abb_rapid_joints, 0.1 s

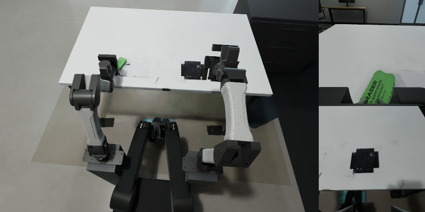R joints 1 76 84 -48 -1 0, 348 -244 221, 77 2 -64, 2 -100 -1, 68. L joints 4 114 56 45 2 -1, 535 285 26, 97 4 -22, 5 -100 2, 18. Camera -199 -32 852, 50 2 -87, 8 -100 2
T_ROB_R: MoveAbsJ [0.6,75.6,84.0,-47.9,-0.6,0.1], vmax, fine, tool0;
T_ROB_R: g_MoveTo 67.5;
T_ROB_L: MoveAbsJ [4.2,114.3,56.0,45.5,2.0,-0.8], vmax, fine, tool0;
T_ROB_L: g_MoveTo 18.4;

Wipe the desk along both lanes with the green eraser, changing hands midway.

T_ROB_R: MoveAbsJ [3.1,75.7,79.7,-42.2,-2.4,-2.3], vmax, fine, tool0;
T_ROB_R: g_MoveTo 69.4;
T_ROB_L: MoveAbsJ [12.4,113.8,52.7,41.1,18.1,6.3], vmax, fine, tool0;
T_ROB_L: g_MoveTo 19.8;
